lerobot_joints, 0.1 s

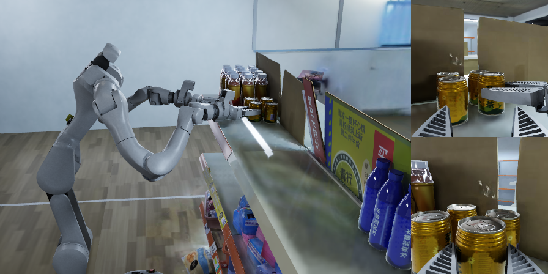R joints -25 -31 -31 -131 58 -44 -32, 639 54 428, 85 50 -16, 50 -87 -2, 61. L joints 78 38 -16 -159 -53 37 17, 513 138 439, 93 -35 -7, -35 -94 1, 79. Camera 160 -1759 975, 13 93 -34, 99 -14 0
{"right_j1.pos": -25.0, "right_j2.pos": -31.4, "right_j3.pos": -31.2, "right_j4.pos": -131.4, "right_j5.pos": 57.8, "right_j6.pos": -43.9, "right_j7.pos": -31.9, "right_grip.pos": 51, "left_j1.pos": 77.9, "left_j2.pos": 37.7, "left_j3.pos": -15.9, "left_j4.pos": -159.1, "left_j5.pos": -52.5, "left_j6.pos": 36.8, "left_j7.pos": 16.9, "left_grip.pos": 66}

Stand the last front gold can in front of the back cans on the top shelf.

{"right_j1.pos": -25.2, "right_j2.pos": -31.3, "right_j3.pos": -31.4, "right_j4.pos": -131.3, "right_j5.pos": 57.9, "right_j6.pos": -44.0, "right_j7.pos": -32.0, "right_grip.pos": 63, "left_j1.pos": 77.9, "left_j2.pos": 37.7, "left_j3.pos": -15.9, "left_j4.pos": -159.1, "left_j5.pos": -52.5, "left_j6.pos": 36.8, "left_j7.pos": 16.9, "left_grip.pos": 67}
